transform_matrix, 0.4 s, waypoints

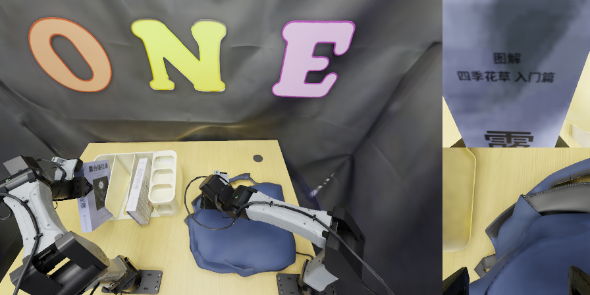R 259 33 151, 51 33 -79, 14 -94 -31, 72. L 245 493 230, 53 4 -85, 16 -99 5, 35. Camera -79 -8 816, 67 1 -74, 2 -100 0
right matrix: 0.850 0.135 0.510 0.259 -0.048 -0.943 0.330 0.033 0.525 -0.305 -0.794 0.151; gripper: 0.072
left matrix: 0.836 0.159 0.526 0.245 0.160 -0.986 0.044 0.493 0.526 0.047 -0.849 0.230; gripper: 0.035

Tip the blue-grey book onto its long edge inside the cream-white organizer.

right matrix: 0.757 -0.024 0.653 0.239 -0.371 -0.838 0.400 0.074 0.537 -0.546 -0.643 0.160; gripper: 0.067
left matrix: 0.948 0.170 0.271 0.258 0.166 -0.985 0.037 0.500 0.273 0.010 -0.962 0.219; gripper: 0.029
